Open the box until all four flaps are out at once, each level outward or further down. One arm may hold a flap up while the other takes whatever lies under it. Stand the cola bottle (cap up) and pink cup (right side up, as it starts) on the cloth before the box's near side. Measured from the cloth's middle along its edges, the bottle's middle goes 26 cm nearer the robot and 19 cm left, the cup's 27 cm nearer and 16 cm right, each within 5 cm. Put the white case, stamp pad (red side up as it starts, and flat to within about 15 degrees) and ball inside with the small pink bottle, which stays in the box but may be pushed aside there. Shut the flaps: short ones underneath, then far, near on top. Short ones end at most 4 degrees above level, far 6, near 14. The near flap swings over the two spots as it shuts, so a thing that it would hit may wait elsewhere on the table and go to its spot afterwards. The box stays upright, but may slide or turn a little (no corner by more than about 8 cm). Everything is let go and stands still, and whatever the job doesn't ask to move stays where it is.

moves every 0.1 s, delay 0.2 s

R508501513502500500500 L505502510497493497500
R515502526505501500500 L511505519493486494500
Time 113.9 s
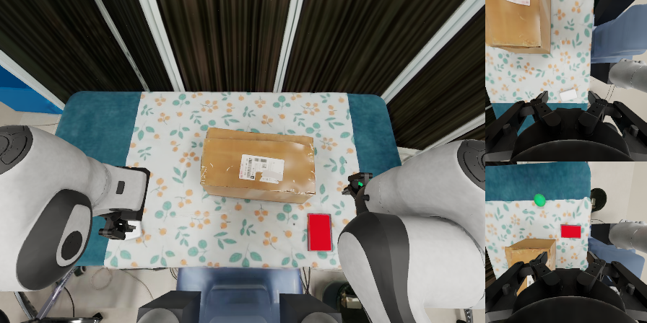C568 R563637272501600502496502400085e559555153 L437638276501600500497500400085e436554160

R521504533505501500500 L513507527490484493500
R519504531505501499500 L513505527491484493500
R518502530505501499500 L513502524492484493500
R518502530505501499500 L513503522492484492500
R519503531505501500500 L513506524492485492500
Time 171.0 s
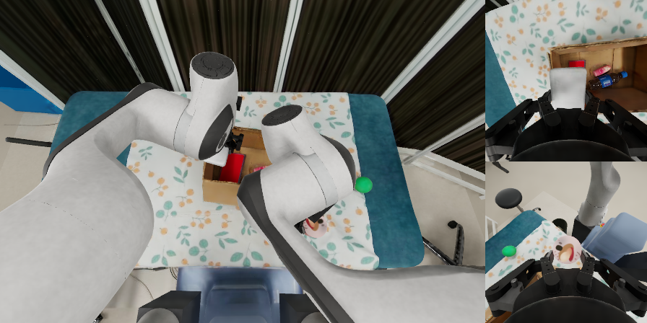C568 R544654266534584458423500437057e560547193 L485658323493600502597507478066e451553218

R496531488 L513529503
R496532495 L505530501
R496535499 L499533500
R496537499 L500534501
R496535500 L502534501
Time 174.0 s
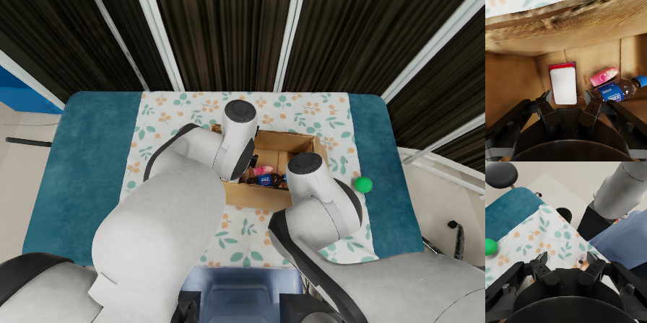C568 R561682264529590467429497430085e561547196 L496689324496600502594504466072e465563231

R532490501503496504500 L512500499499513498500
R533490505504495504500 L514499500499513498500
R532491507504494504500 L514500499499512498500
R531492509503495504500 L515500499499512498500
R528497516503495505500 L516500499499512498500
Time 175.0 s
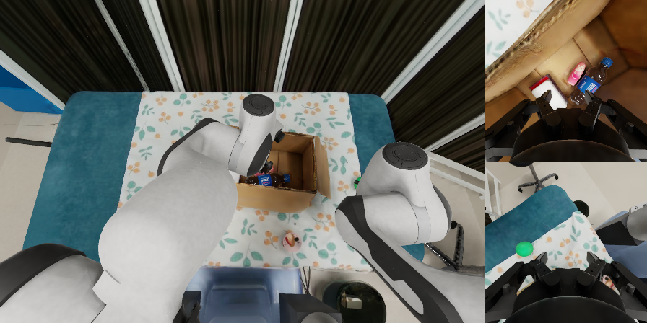C568 R590676279519597483444497417085e567547192 L511688323502600498567497426072e466564232

R513510532503496505500 L514502498499512498500
R515508532503495505500 L514502497499512498500
R516507530504495505500 L513502497498512498500
R521504525503495505500 L514503496498513498500
R527502521503495505500 L514503496499513497500
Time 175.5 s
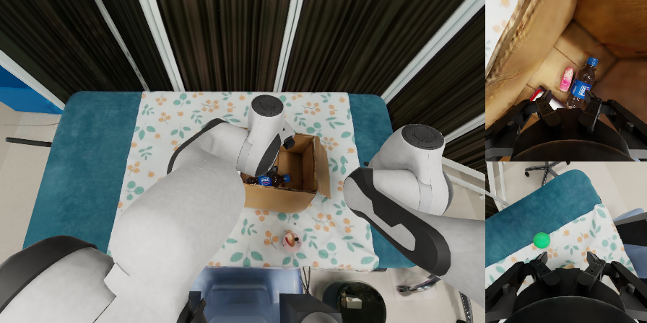C568 R598680295512599490452497412085e567549207 L518689321505600495547494412072e467565234

R530500517503496504500 L513503496499512498500
R523509517503496504500 L513503496499512498500
R516518514503495504500 L513504497499512498500
R514520513503495504500 L511504497499510498500
R511513509503497503500 L507502497499507499500
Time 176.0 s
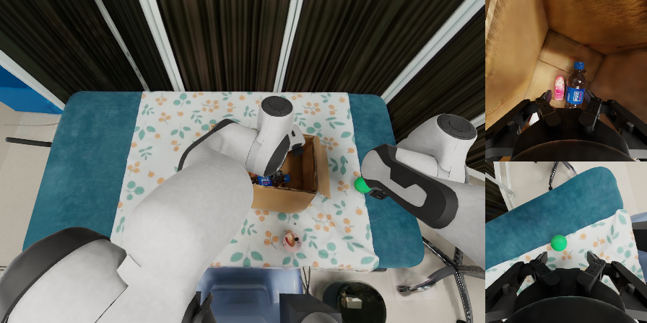C568 R610683304505600496460498408085e568552217 L526690319507599492524490403072e469567236

R504509508502498503500 L509502497499508499500
R500510506 L511502496499510498500
R500511506501499501500 L510504497499509498500
R501509505 L507503498499507499500
R501505502 L504501499499504499500
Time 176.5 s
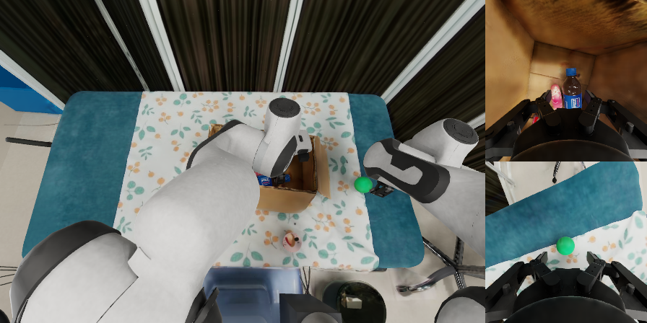C568 R613689308501600499464499407085e569555224 L531692317508599489507488401072e470569237

R500502501 L506500498500504499500
L506501498500506499500
L507502498500506499500
L506503499499505500500
L502501499500503500500
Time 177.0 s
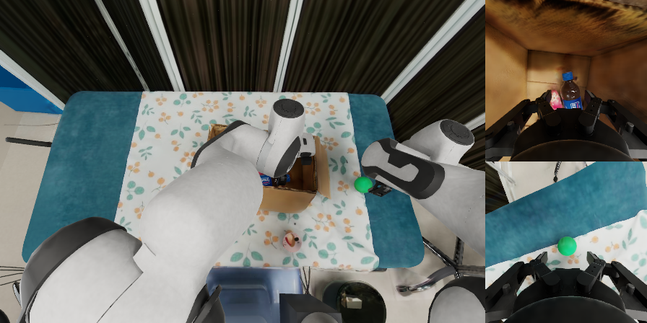C568 R613690309501600499464499407085e569556226 L534692316509599488497488401072e470570238

hold
hold
hold
hold
hold
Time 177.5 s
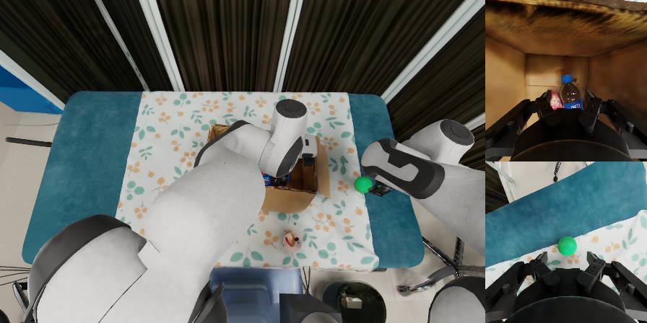C568 R613690309501600499464500407085e569556226 L534693316508599487495487401072e471571239

hold
hold
R501515499 L502514498
R502530499 L504527496
R502535499 L505533495
R501527501 L504523498
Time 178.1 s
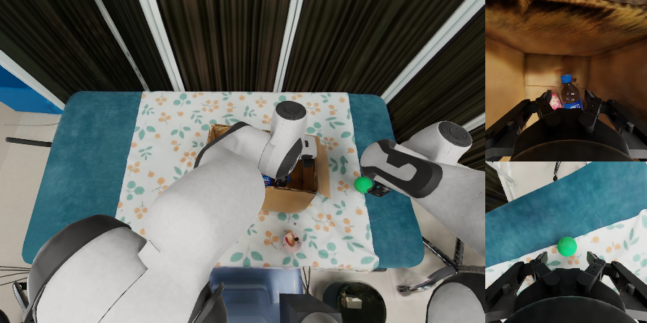C568 R613696308501600499464499407085e570558229 L535698315508599487494488401072e471572239

R500518502 L502512499
R501516501 L501509499
R501515501 L502512499
R500506502500499501460 L496507499497495505500
R500499502500499501460 L489502498495490509500
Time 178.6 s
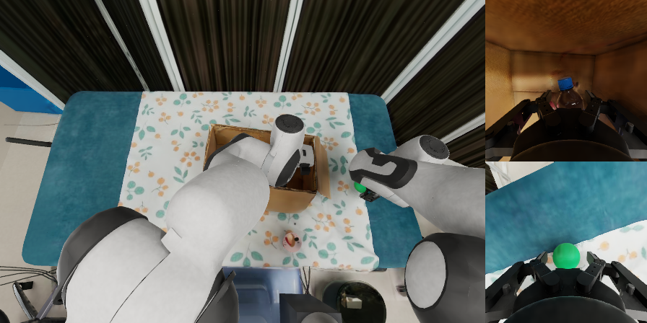C568 R613708308501600499464499407085e571563237 L535706314508599487495488401072e474576242

R500498501500500500460 L486498500495489512500
R499499500500500500460 L487500499495490511500
R499499500500500500467 L489502498496493509500
R500499500500500500476 L490501499497494507500
R500484500500500500483 L494500500498497504464
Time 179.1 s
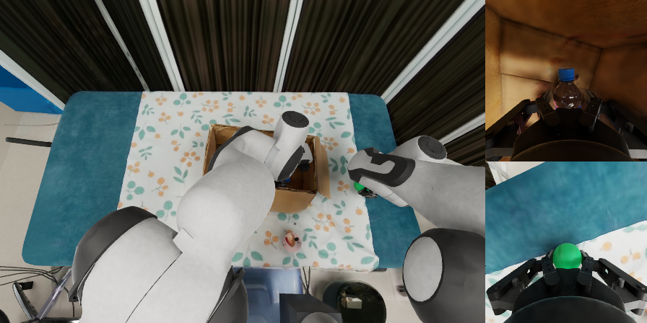C568 R613708308500600499464499407047e571563236 L529707312494597478515479403072e477578242

R500469500500500500483 L499500501499500502464
R500459498500500500483 L501501501500500501468
R500473497 L501501501500500501477
R499477497499499499490 L500501500500500500481
R498473498499498499490 L500501500500500500481
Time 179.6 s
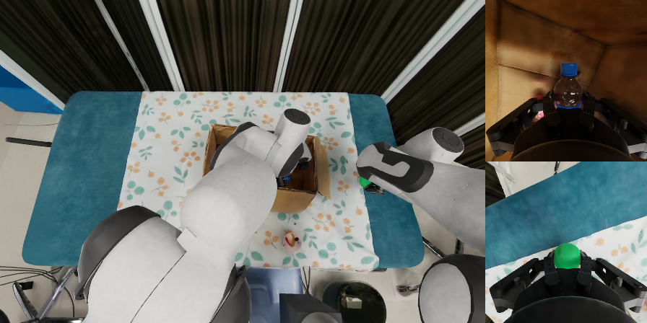C568 R613695309500600500464500407047e570558229 L527706312491597477519479404054e477579243

R497461499499498500490 L500501500500500500481
R498470497499494500490 L501486503
R499483497499489500490 L501472505
R497488499500488500490 L501459506
R498488499500492500490 L500470503
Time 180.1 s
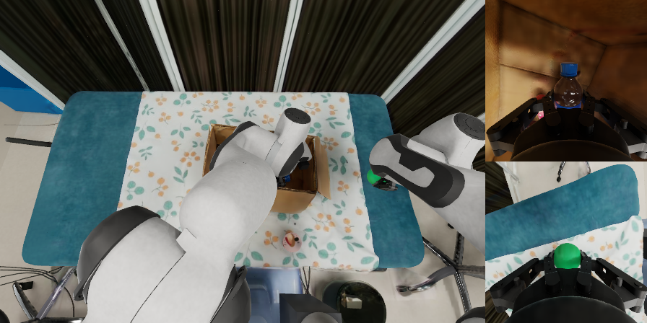C568 R612682308500600500474500403047e569553219 L528702313492597477519479404054e477578242

R497486498500492500490 L499475501
R496487497499489500490 L498473501
R496484498499488500490 L498460501
R498487498500492500490 L498469501
R498488498500493500490 L499475499
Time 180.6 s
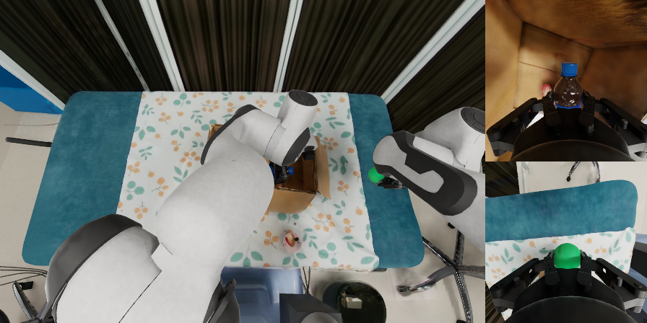C568 R610675308500600500493500400047e569552215 L527685314492597477519479404054e473572238

R497488498499490499490 L499474500
R496483498499488499490 L498461500
R497487498500492500490 L497468500
R498488498500492500490 L496474499
R497487498500489500490 L495474499
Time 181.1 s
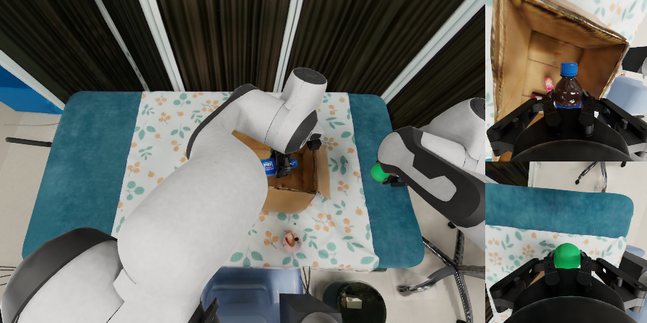C568 R609668308501600500509500400047e569550210 L526669314492597477519479404054e469567234

R496483498499488500490 L493461499
R497487498499492500490 L494469499
R497485498500489500490 L487479497501500495490
R495479498500483500490 L479482496502500489490
R495480497500488500490 L474480494502500488490
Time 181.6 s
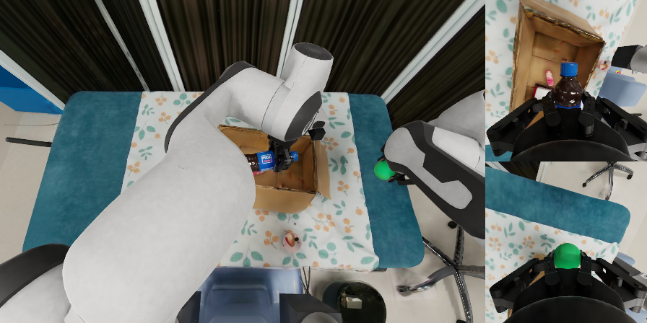C568 R607662307501600500530500405047e568549206 L523657313493597478518479404054e464561229

R498489498499495500490 L479484494501500491490
R500500499499497499490 L492497496501501494490
R499499500 L495499499501500495490
R499496500500498500490 L491494499500500496490
R500496499 L493492498500500497490
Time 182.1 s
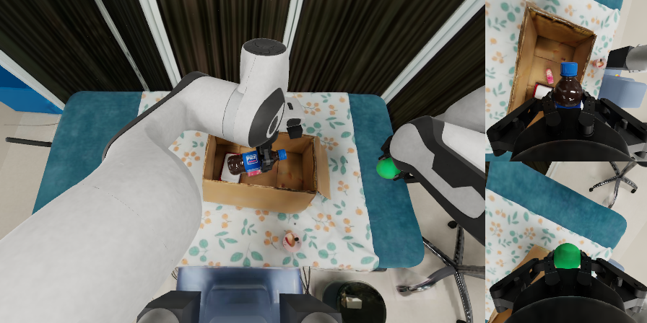C568 R606656307501600500542500409047e568548202 L513652311508598481515480403054e455555222

R500498499 L496496498500500497490
L497497498500500497490
L494495499500500496490
L494494499501500497490
L498496499
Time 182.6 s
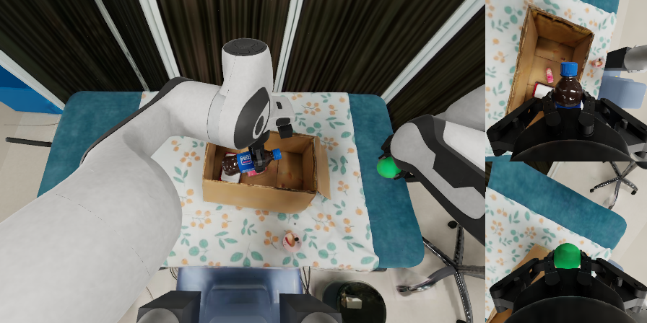C568 R606655307500600500543500410047e568548202 L510650311513597481514479403054e452553219

L501498499
L502499500
L501498501
L501498500
L501498500
L501498500
L501498500
L501498500
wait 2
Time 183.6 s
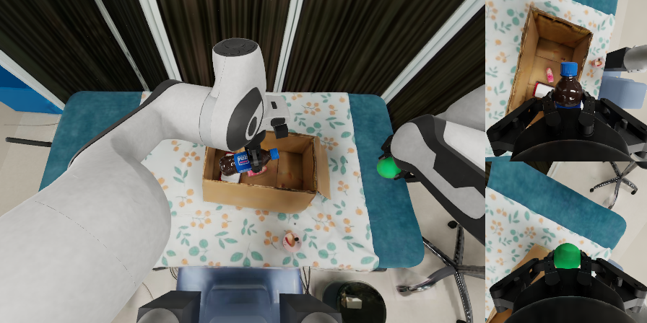C568 R606655307500600500543500410047e568548202 L509649311514597482514480403054e449552216

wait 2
L488496495501500493490
L475492490502500486490
L463490486503500483490
L465491485503500484490
R486499502500495500490 L474493487504500484490
R471499505500490500490 L473494487504500484490
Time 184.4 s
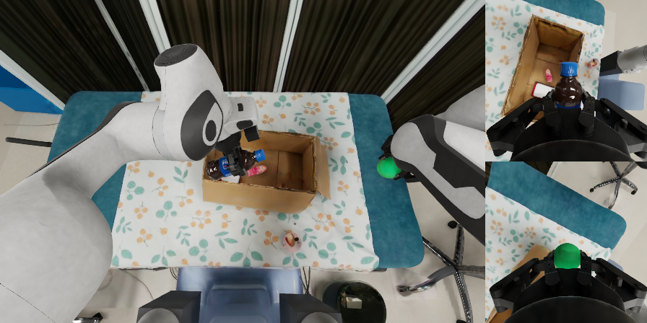C568 R606655307500600500543500410047e568548202 L497645306535592485509480402054e440548207

R462500506500488499490 L470494485503500483490
R466501505500489499490 L470494484503500483490
R469501504500489500490 L472497482503500483490
R468500505500489500490 L473500480504500483490
R466500505500489500490 L474502478504500483490
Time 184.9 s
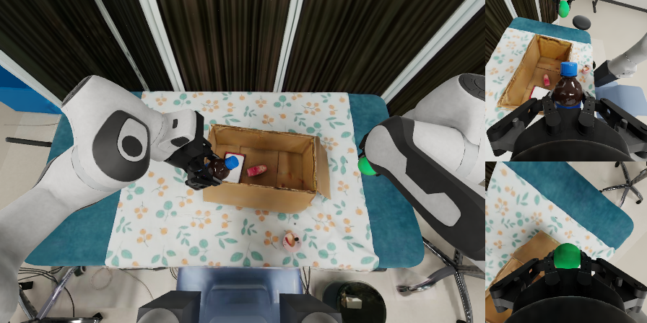C568 R589655309501600500561499421047e566548201 L482641298562578490504485401054e428547194

R466500505500489500490 L474504478503500483490
R467500504500490500490 L476506476503500484490
R467500505501489500490 L478507476503500484490
R467501505501489500490 L479508475503500484490e494502490
R467501506500489500490 L479509475503500484490e497501496
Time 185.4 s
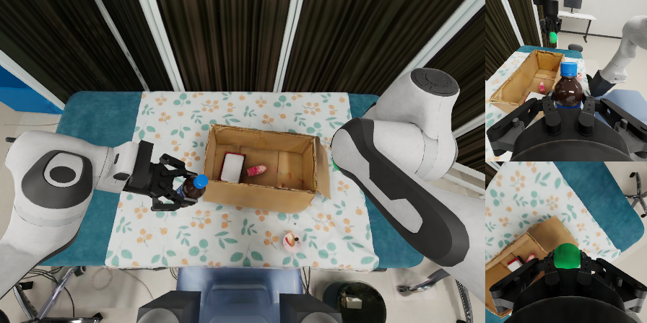C568 R570655312501600500576500435047e563548201 L470643286583556495500490400054e419549185

R467501506500489500490 L478511476503499484490
R466501507500489500490 L480512476503500484490
R467501506500489500490 L480515478503500483490
R467502506500489500490 L481518479503500482490
R469509507500490500490 L485526483502500487490
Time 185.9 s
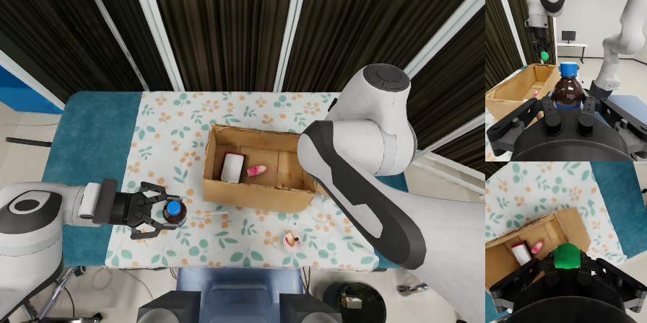C568 R552655314500600501589500453047e560548204 L459648272596528498498497400054e419550189

R471517507500490500490 L489531488501501493490
R474521506500490500490 L491529491501501496490
R484526504500495500490 L494530494500500497490
R493530503 L497534497
R497536502 L500535500
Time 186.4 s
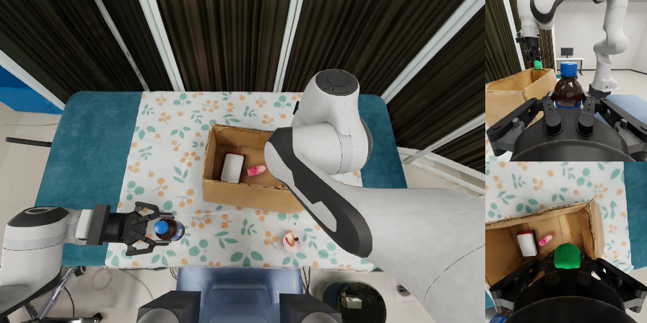C568 R537663316500600500595500469047e557550210 L453663265599514498498500400054e428552218

R497537502 L500532500
R498535501 L499528500
R500534501 L499526499
R500535501 L500521499
R499535501 L500515499
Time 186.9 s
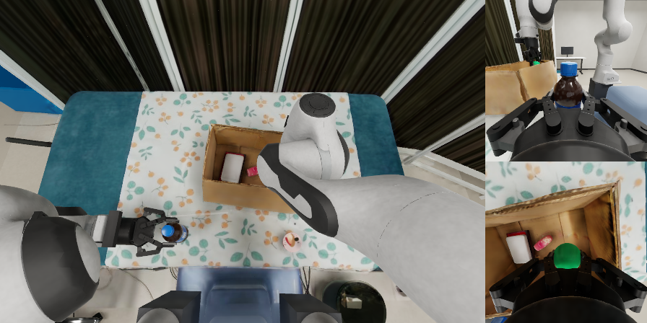C568 R537681317501600500595499469047e554553220 L453679265599514498498500400054e436563241

R499533501 L500510500
R500521501 L499507499
R500516501 L500508499
R499514500 L500507499
R499518500 L500507499
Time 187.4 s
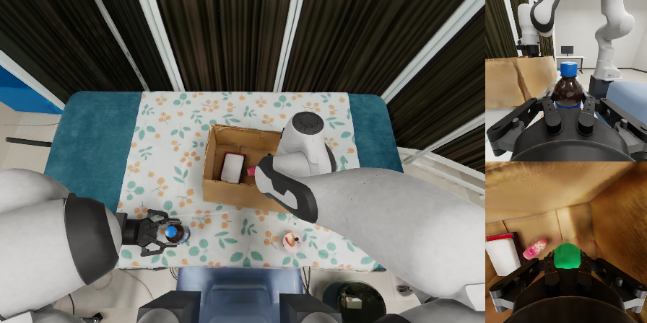C568 R537695317501600500595499469047e552558229 L453685265599514498498500400054e437569248

R499515501 L500506498
R500510501 L500505499
R499506501 L500504499
R499507501 L500502498500500499531
R499508501 L500501498500500499531
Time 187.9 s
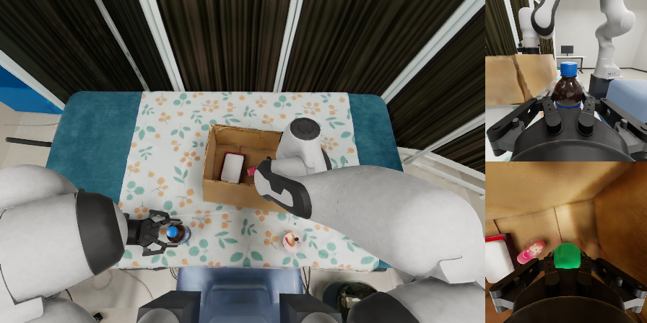C568 R537701317501600500595499469047e551560232 L453688266599514498498500400054e437571250

R499508501 L500500498499500499530
R499507501 L500502498499500500521
R499506501 L500502498499500500512
R500504500 L500503498
R500503500 L500503498
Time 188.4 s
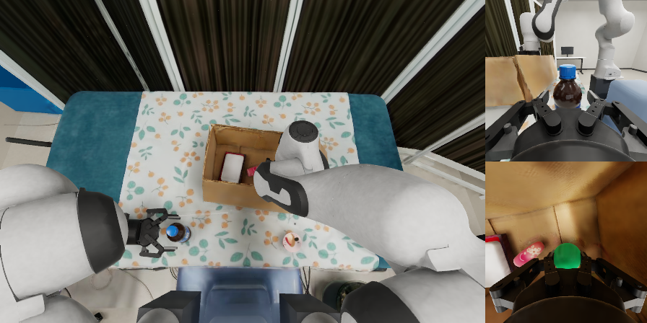C568 R537704317501600500595499469047e551561234 L453687266599513498498501400085e437572251

L500503498
L500503498
L500503498
L500502498
hold
hold
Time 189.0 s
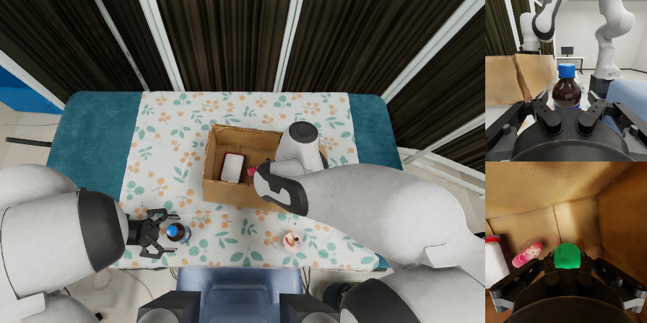C568 R537705317501600500595499469047e551562235 L453688265599513498498500400085e436572251

R499500500500499500525 L485497501
R500500500500500500525 L471493503
R500499500500500500525 L462489504
R500500500500500500517 L477491515502505503500
R500500500500500500508 L493496527503510507500
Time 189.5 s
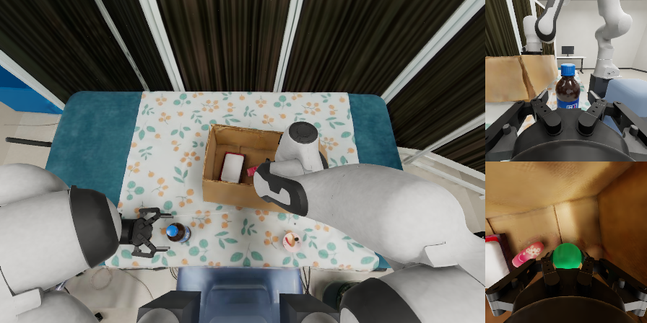C568 R537705317500600500595500469064e551562235 L443685267599513499499500400085e434572251

L501497534503512508500
R500485500 L500497526502508506500
R500470500 L497498518502505504500
R500459499 L499499517502506504500
R501472498 L501499514501505504500
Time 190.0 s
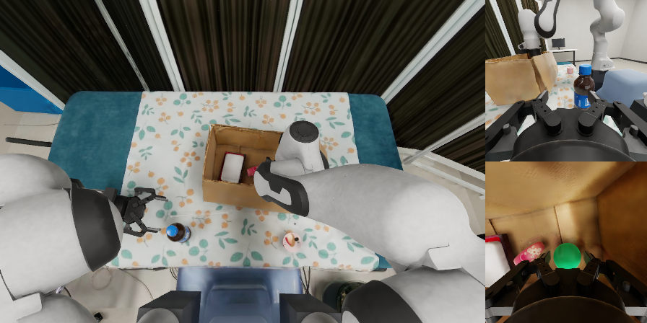C568 R537700317500600501595500469072e552560232 L441684280596524486484505401085e435571251

R502478498 L501499514501504504500e501498498
R501473499 L500500515502505504500
R501461499 L500498521502506505500
R501471499 L501498516501505504500
R502477499 L501500512501504503500
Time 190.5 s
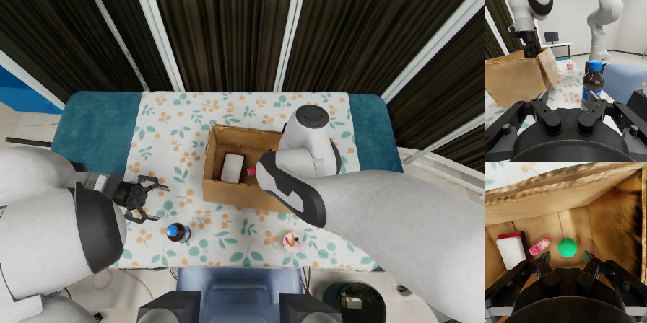C568 R536682317500600501595500469072e554554222 L441683290592532478474508404085e437572251

R502474500 L500501515502505504500
R501461500 L500499521502507505500
R501471498 L501499515501505504500
R510481504497502500513 L501500518502505504500
R518482511496504502513 L500500526503507506500
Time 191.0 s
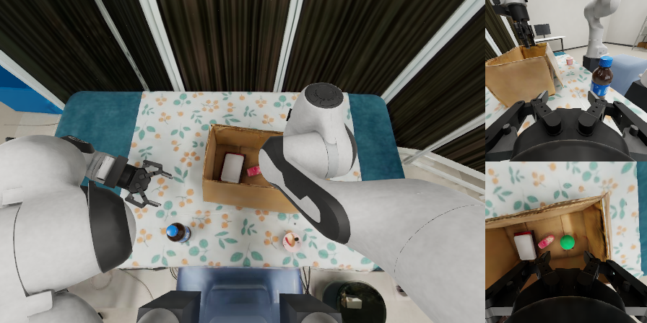C568 R537667317500600501595500469072e556551214 L442683299587539471465509407085e439574253

R522472516495504503510 L502498536503511508500
R512482508496502502500 L502499521501507505500e500506505
R513497510495503502500 L501501519501506505500e498506505
R521505516493505504500 L499501524503507506500
R532501522492506505500 L504498536504510508500
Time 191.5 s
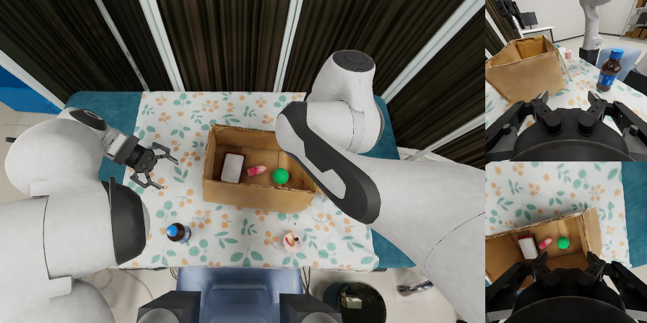C568 R544660322496600494593501463085e558552217 L442684311579549463453509412085e442578256

R530499522492506505500 L508502535503510508500
R525501519493506505500 L505505532503510508500
R525502520493505505500 L505504532504510508500
R529502520492505505500 L508503533503510508500
R528502520491506504500 L509505532503509508500
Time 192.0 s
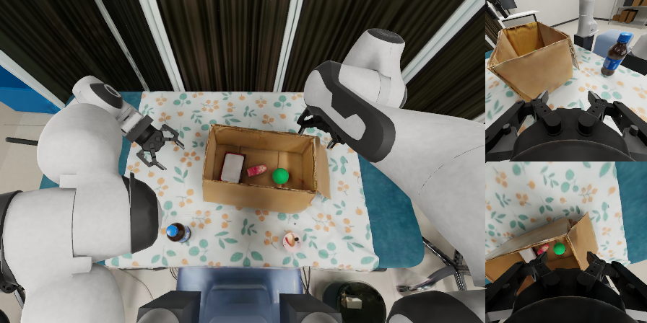C568 R560662333485597482588504452085e561560232 L445684329563563454436508423085e443586262

R527503520492506504500 L508506532503509508500
R527507518492506505500 L509507531504511509500
R526510515491507506500 L510508531504512510500
R524519511491507505500 L514517522503508507500
R521524507492506504500 L515524514501504503500
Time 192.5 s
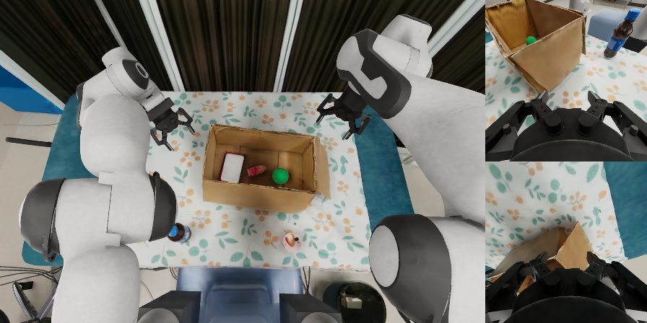C568 R574666342473591469581504441085e568574248 L451688346542575450422502438085e445599268

R518524504493506504500 L513527509500502502500e496522507
R516525502492506505500 L513522506
R515528499492506505500 L511518501
R512531499492506504500 L509518497
R506527499495504502500 L506512498
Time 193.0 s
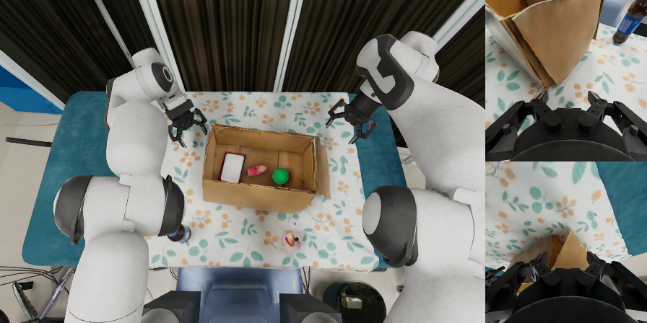C568 R584681343461583460573502432085e576591259 L458700350537577448419500441085e446610271

R502521499498502501500 L502504500
R500518498499501500500 L499497501
R501516497 L499497500
R502514498499500501500
R501508499
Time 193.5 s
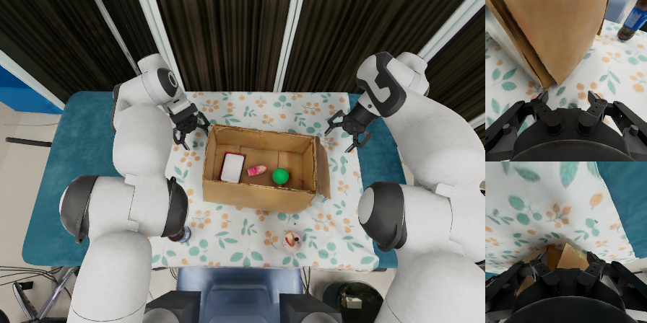C568 R586693342457580458570500429085e580601263 L460704349537577449419500441085e447611271

R500505500
R499504499
R498506499
R499508498
R499507499
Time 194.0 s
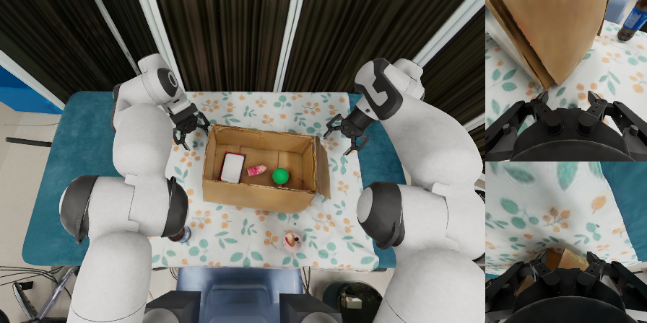C568 R586697342456579458570501428085e581603264 L460703349537577448419500441085e447611271

R499506499
R499503499
hold
hold
hold
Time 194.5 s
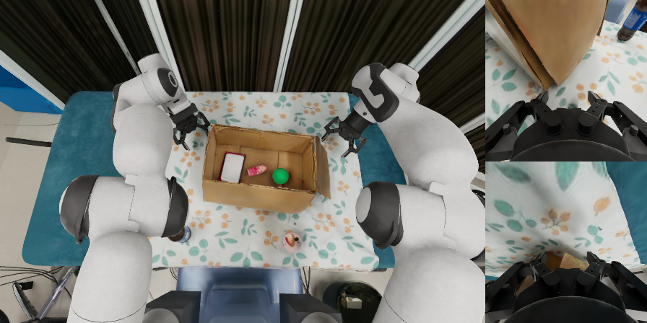C568 R586700341456579458570501428085e580602263 L460703349537577448419500441085e448610271

R492505489 L505510491501501500500
R484512478499501499500 L511521482
R483513476 L512522481
R490507482 L505510486
R498501485 L497499489
R499500485 L497498487
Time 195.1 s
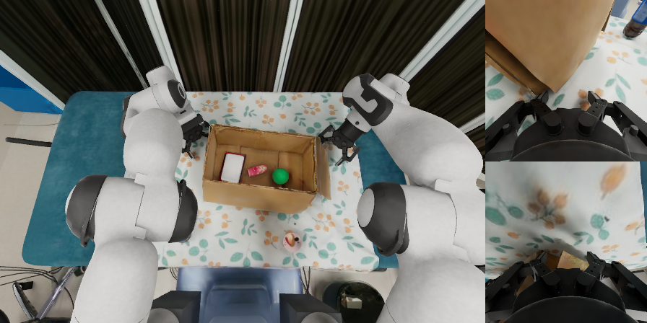C568 R580704333457580458569499428085e577595261 L464711343536578449418500442085e453606269

R498501487 L500502489
R511493493 L501502492
R525486496 L499501494
R531476497 L485496497
R526473496 L474492500
